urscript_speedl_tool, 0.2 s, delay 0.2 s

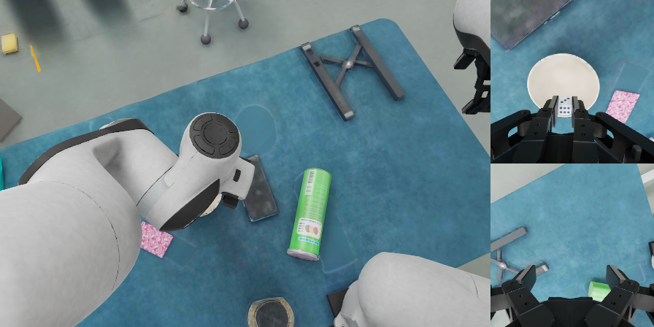R 388 576 368, 0 100 0, -5 0 -100, 85. L -106 777 246, -20 98 9, -29 2 -96, 16. Camera 891, 0 93 36, 100 0 0

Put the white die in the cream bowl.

speedl(in_tool([0.000, 0.000, 0.000, 0.00, 0.00, 0.00]), a=5) # right
rq_move(1) # right
speedl(in_tool([0.004, -0.002, 0.074, 0.01, -0.01, 0.02]), a=5) # left
rq_move(254) # left
